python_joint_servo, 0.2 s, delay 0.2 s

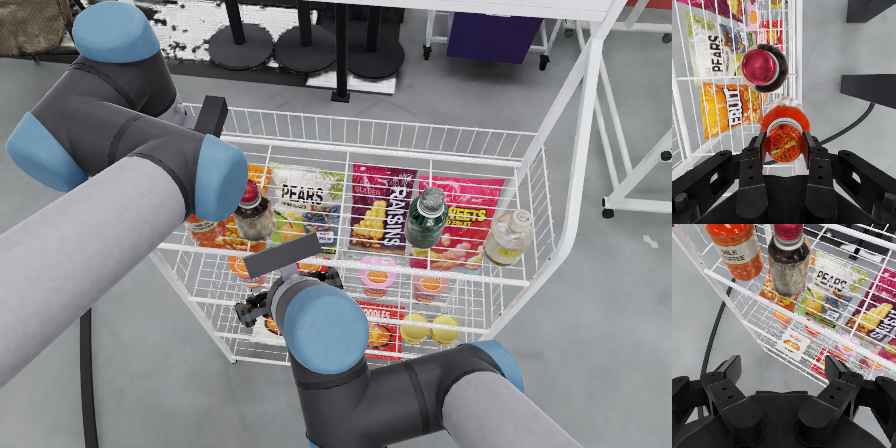R joints -158 -83 137 -175 -82 -7, 396 92 373, 42 32 -85, 53 -85 -5, 85. L joints -194 -83 109 -116 -90 76, 522 256 429, 0 0 -100, -100 0 0, 36. Camera 145 -27 1071, 47 7 -88, 14 -99 -1
right.servo_j([-2.753, -1.446, 2.387, -3.056, -1.435, -0.120])
right.gripper.move(0.085)
left.servo_j([-3.390, -1.449, 1.898, -2.019, -1.571, 1.327])
left.gripper.move(0.036)

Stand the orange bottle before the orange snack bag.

right.servo_j([-2.812, -1.247, 2.456, -3.520, -1.195, -0.261])
left.servo_j([-3.431, -1.522, 1.977, -2.025, -1.571, 1.285])
left.gripper.move(0.000)
